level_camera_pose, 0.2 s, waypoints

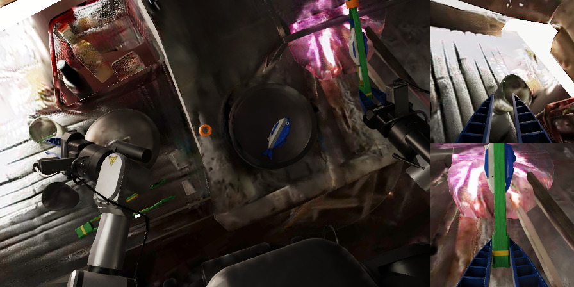R 412 963 341, -27 56 79, 94 0 33, 24. L -433 961 191, -85 42 31, 7 -50 87, 27. Camera 1001, 0 98 20, 100 0 0
R603741335473556579594500533024 L392740298415542531507450587027

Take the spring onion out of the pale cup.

R603742335473556579595500533000 L390741298415542531507450586027
